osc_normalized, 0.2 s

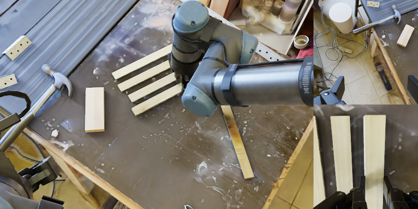R 548 -126 24, 0 1 -100, -100 5 0, 26. L 373 341 416, 46 0 -89, 1 -100 0, 87. Camera 120 239 1008, 38 -24 -89, -54 -84 0

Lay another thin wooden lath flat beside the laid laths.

[0.001, 0.003, -0.016, 0.000, 0.000, 0.000, 1.00, 0.000, 0.000, 0.000, 0.000, 0.000, 0.000, -1.00]
